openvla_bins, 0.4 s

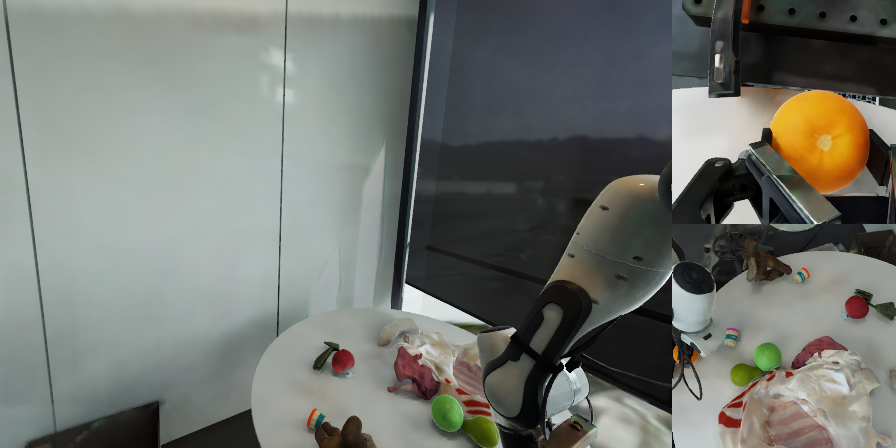R 390 563 507, 13 96 -23, -88 1 -47, 67. Camera 639, 7 -99 -14

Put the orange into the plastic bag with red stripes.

129 113 125 128 128 128 78
